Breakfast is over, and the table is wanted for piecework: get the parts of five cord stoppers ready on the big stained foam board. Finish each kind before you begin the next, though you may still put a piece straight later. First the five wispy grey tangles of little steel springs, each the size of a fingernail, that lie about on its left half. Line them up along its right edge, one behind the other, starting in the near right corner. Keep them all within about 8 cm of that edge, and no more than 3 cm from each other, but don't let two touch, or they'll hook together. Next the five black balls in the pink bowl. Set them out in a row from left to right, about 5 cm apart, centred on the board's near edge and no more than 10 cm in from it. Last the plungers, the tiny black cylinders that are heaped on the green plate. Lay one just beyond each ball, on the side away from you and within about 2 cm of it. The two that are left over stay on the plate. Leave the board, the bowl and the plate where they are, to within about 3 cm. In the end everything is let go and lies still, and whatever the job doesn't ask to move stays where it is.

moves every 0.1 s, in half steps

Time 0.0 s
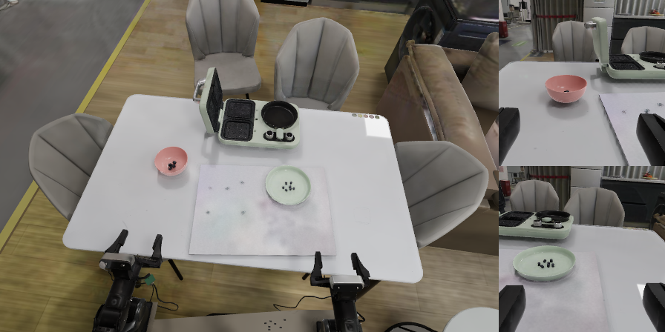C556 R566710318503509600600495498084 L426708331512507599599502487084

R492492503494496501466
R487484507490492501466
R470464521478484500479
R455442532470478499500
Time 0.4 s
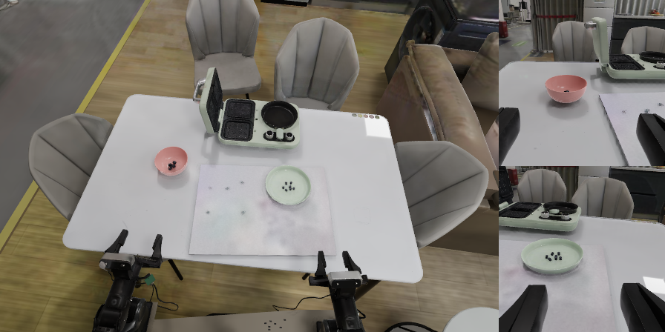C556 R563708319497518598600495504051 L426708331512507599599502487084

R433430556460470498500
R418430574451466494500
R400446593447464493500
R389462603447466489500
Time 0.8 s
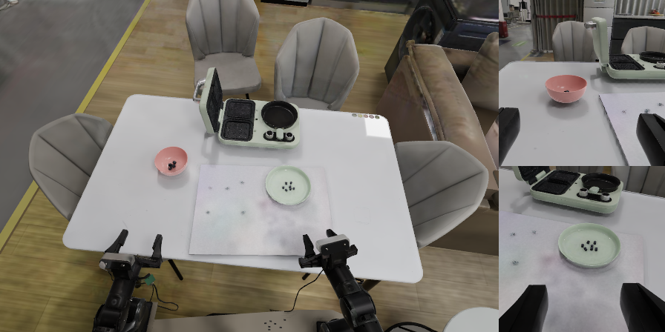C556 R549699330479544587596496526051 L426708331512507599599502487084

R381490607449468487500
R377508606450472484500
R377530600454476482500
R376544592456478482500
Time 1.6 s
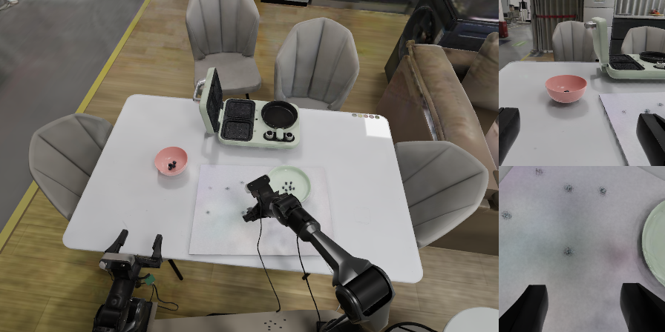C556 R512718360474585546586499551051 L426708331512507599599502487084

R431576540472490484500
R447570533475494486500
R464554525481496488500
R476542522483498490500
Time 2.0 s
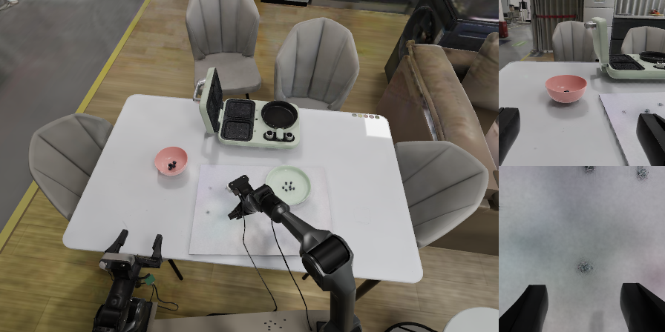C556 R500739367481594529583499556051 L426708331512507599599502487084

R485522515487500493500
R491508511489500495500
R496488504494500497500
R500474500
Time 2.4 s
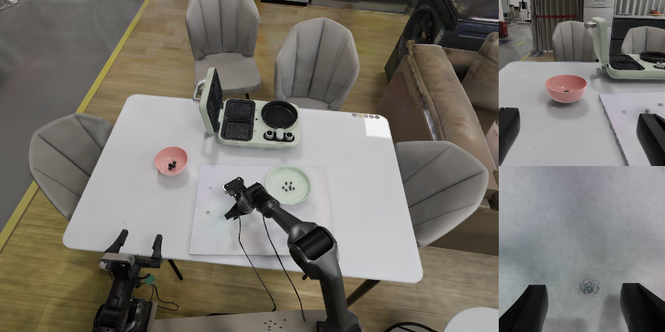C556 R498748370485596523583500556051 L426708331512507599599502487084

R502460498
R504452496
R504448498
R504448496
R504448496
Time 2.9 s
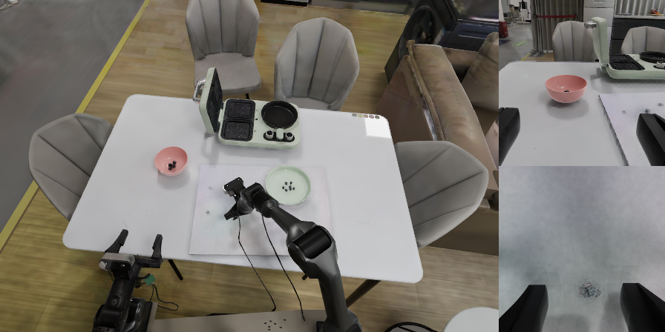C556 R498750370485596523583500556051 L426708331512507599599502487084

R504448496
R504452496
R502462498
R502480498
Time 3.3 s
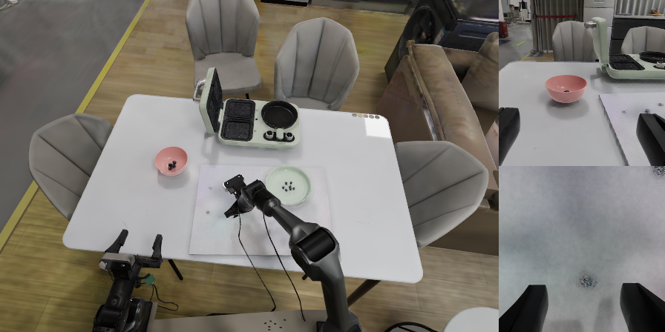C556 R498744370485596523583500556051 L426708331512507599599502487084

R502494500
hold
hold
hold
R498506500500478498492
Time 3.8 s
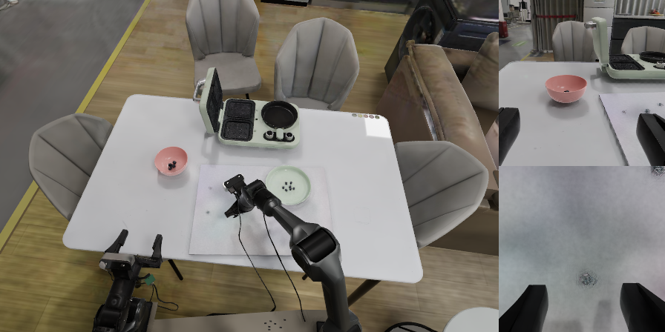C556 R498743369484596523582500557049 L426708331512507599599502487084

R498510502500456498492
R498512502500436498495
R502518504500428496500
R504522502500424496500
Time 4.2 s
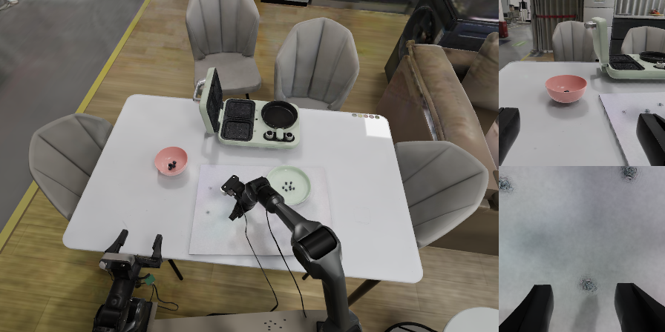C556 R497743370478596519563499578043 L426708331512507599599502487084

R504522498498422496500
R502522496498420496500
R502522496496420498500
R501522494496428498500
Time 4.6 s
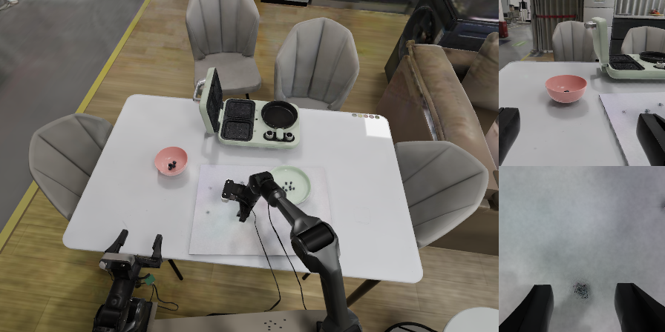C556 R497745371474596508517497599043 L426708331512507599599502487084

R501522492494434499500
R503518490494460499500
R501514490492480501500
R503510488492496501500
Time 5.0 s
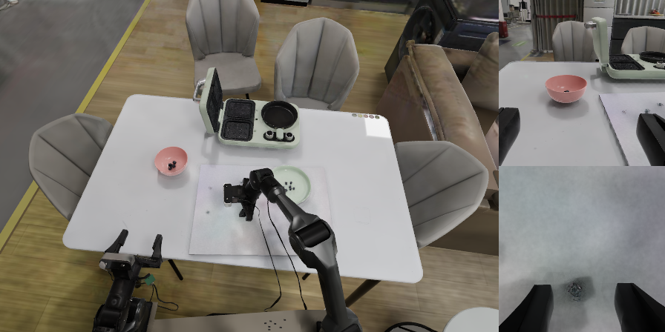C556 R497747371473596502493496600043 L426708331512507599599502487084

R501510490492500501500
R503510490492502501500
R503510490490502501500
R503508490492502501500
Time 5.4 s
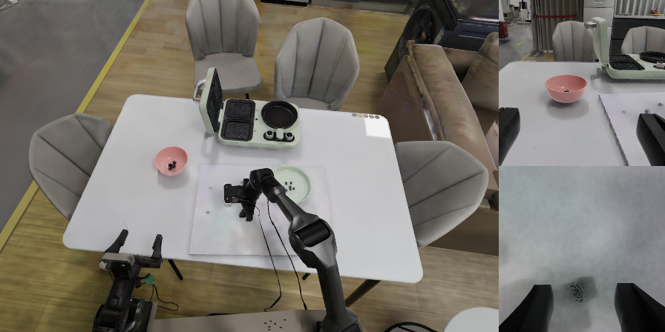C556 R497747371473596500493498600043 L426708331512507599599502487084

R501506494494502501500
R500502496
hold
hold
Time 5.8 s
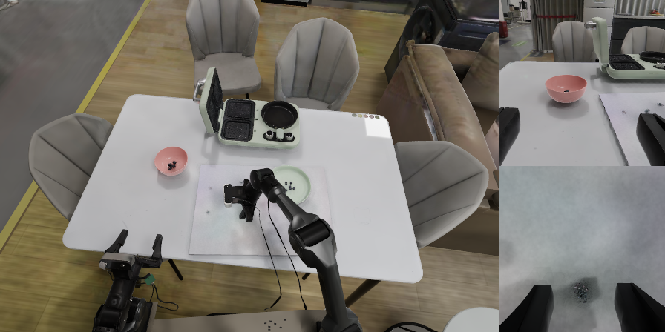C556 R497747370473596499494499600043 L426708331512507599599502487084

hold
R502506500
R502512498
R504518498
R504518500
R502520502
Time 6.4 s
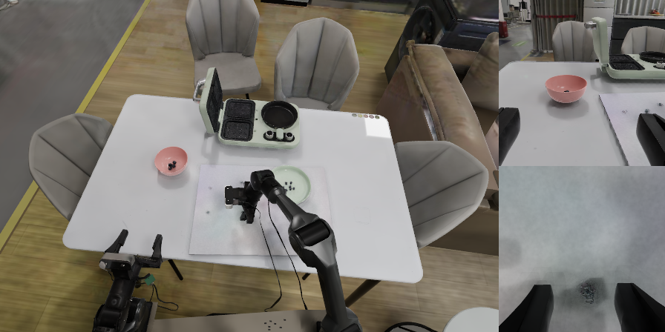C556 R498750369473596497494501600043 L426708331512507599599502487084

R500520504
R498520504
R498522504
R499522506
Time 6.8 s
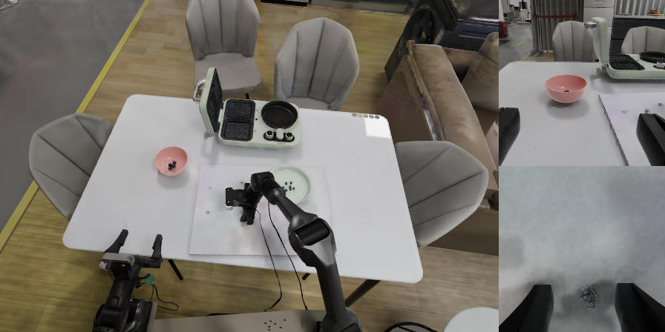C556 R498752369473596497494501600043 L426708331512507599599502487084

R498522504
R498522504
R498520504
R499520506
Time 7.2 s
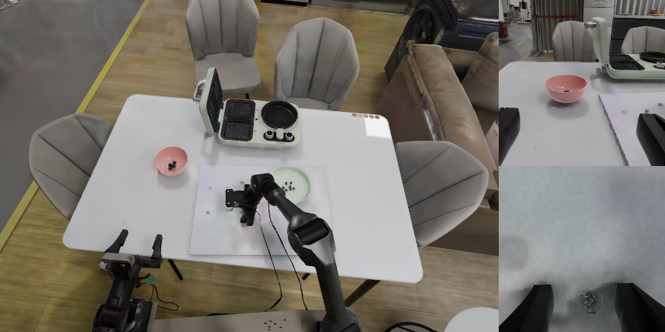C556 R498754369473596497494501600042 L426708331512507599599502487084

R500500500500500500500
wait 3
R500502502500500500495
R500502502500500500495
R500502502500500500494
R500502500500500500494
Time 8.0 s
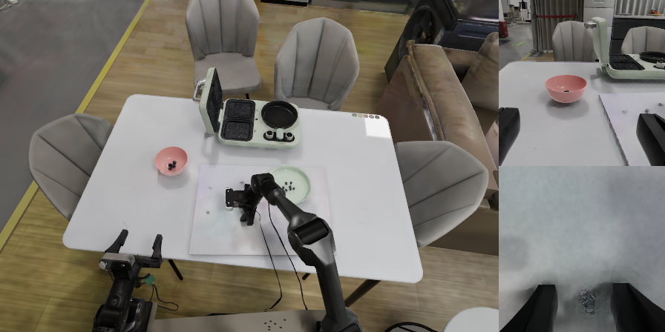C556 R498754369473596497494501600035 L426708331512507599599502487084

R500502500500500500494
R500502500500500500494
R500502500500500500494
R500502498500500500494
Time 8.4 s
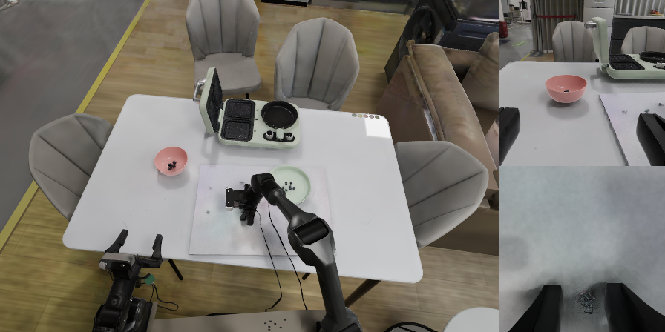C556 R498754369473596498494501600027 L426708331512507599599502487084

R500502498500500500494
R500502498500500500494
R500502498500500500494
R500502496500500500494
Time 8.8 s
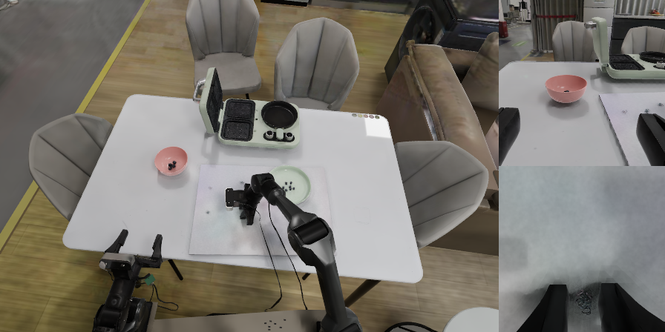C556 R498754370473596498494500600019 L426708331512507599599502487084

R500502496498500500494
R499502494498500498494
R499502494498498498494
R499500494498498498495
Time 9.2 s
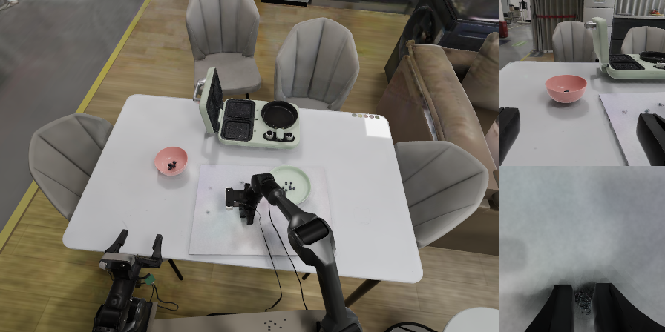C556 R498754370472596499495500600012 L426708331512507599599502487084

R501500494498498498495
R502500496498498498495
R502500496498498498495
R502500496498498498507
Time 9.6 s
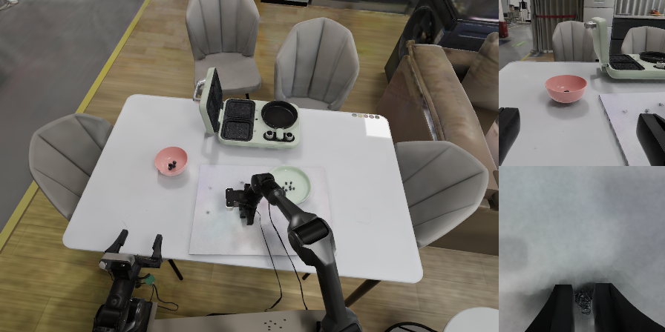C556 R498754370473596498494500600012 L426708331512507599599502487084

hold
hold
hold
hold
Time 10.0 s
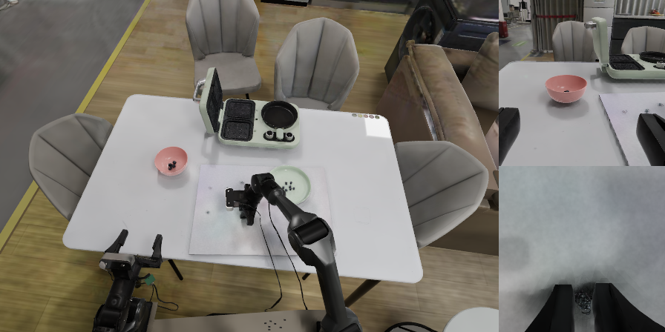C556 R498754369473596497494501600012 L426708331512507599599502487084

R500490502
R500478502
R506452499
R510428499
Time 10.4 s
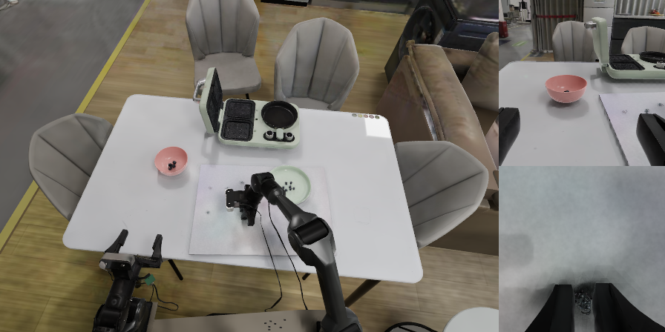C556 R499753367475597494493504600012 L426708331512507599599502487084

R532422495506512503500
R549428489509524505500
R586454478506550503500
R610476476506574503500
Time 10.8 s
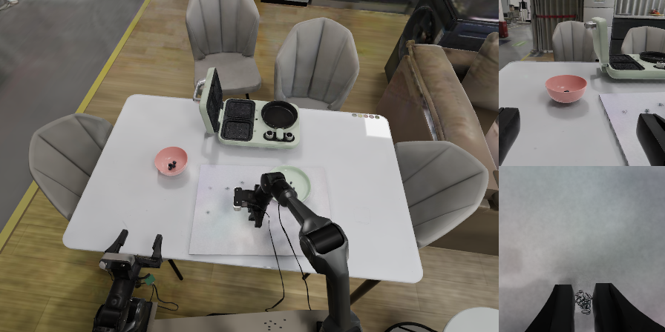C556 R509744362475597497507505600012 L426708331512507599599502487084

R616488477508592503500
R617492479510602503500
R611494482510604503500
R611496484510606503500
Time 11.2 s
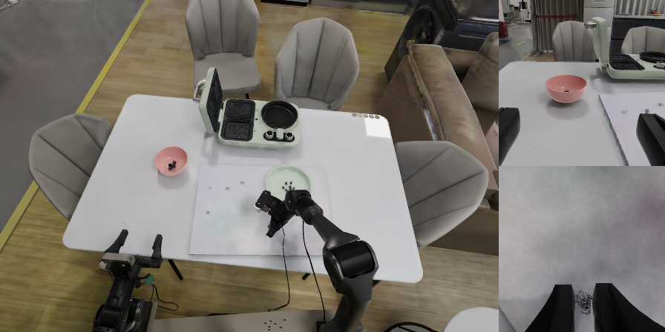C556 R527743354478597510557504582012 L426708331512507599599502487084

R611498484510604501500
R613498484510604501500
R619500481510604499500
R625502479510604499500
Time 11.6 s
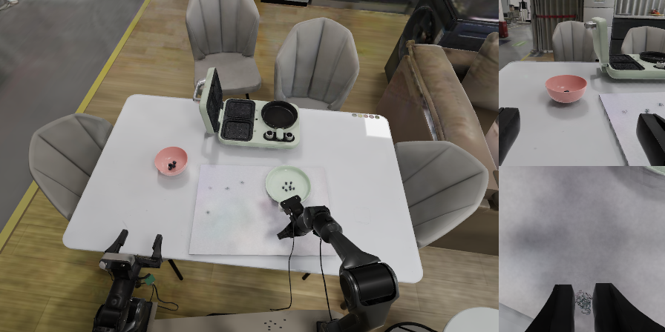C556 R545743347489597520592503538012 L426708331512507599599502487084

R623502479510590499500
R619502481512578497500
R601510487510550497500
R586516492510532497500
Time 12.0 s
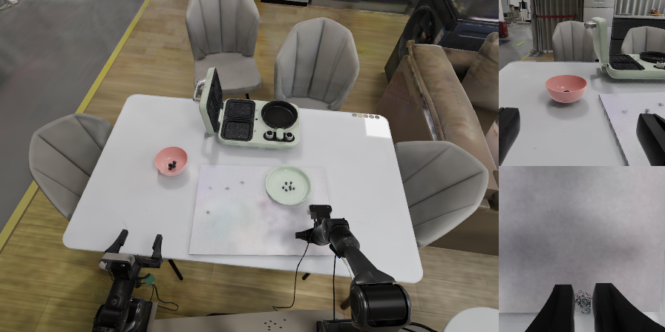C556 R563743340499597523600501497012 L426708331512507599599502487084

R564532500510514497500
R549542506510504495500
R531552513508500497500
R522560516506498497500
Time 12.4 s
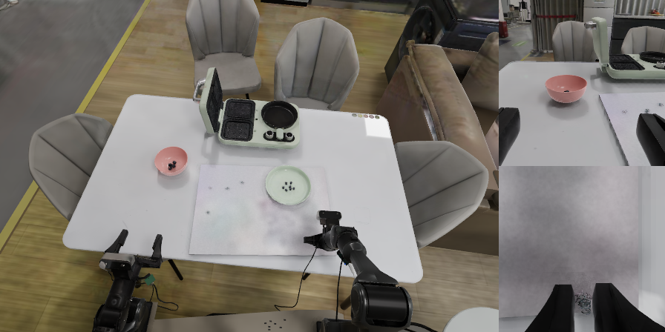C556 R569748338501597525600501493012 L426708331512507599599502487084

R514554519506500497500
R512542519506500497500
R510528517506500497500
R510518517506500497500
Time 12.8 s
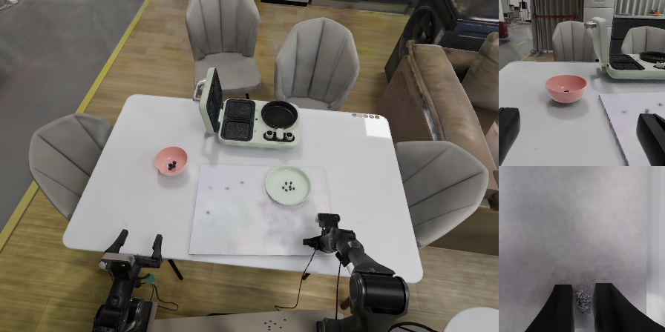C556 R569753339500597525600501493012 L426708331512507599599502487084

R509514515506500497500
R509512515506500495500
R509512513
R509512513
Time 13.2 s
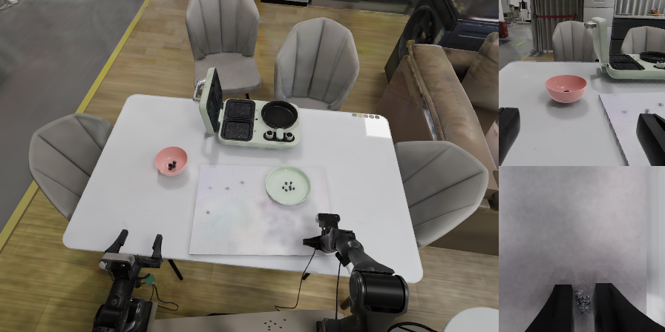C556 R570754339501597526600501493012 L426708331512507599599502487084

R507510511
R505506508
R505504506
R505504506502498500514
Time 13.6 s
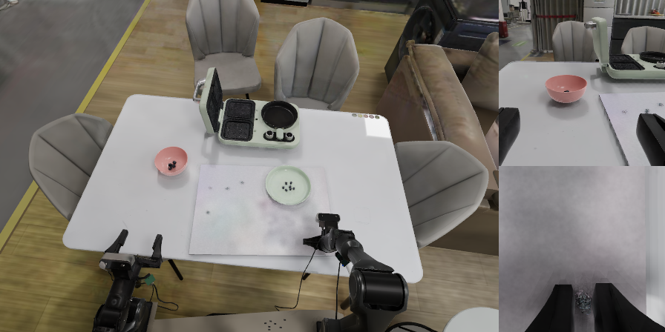C556 R570754340501596527600501493014 L426708331512507599599502487084

R505502506502498500510
R507504505502498498505
R500500500500500500500
R500500500
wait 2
R500490500
R500480500
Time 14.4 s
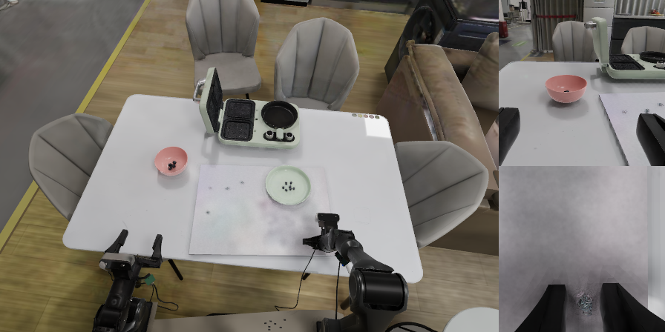C556 R569754340501596527600501493022 L426708331512507599599502487084

R494458501500500500517
R488434503500500500517
R463426511502498500509
R439430518500494500500
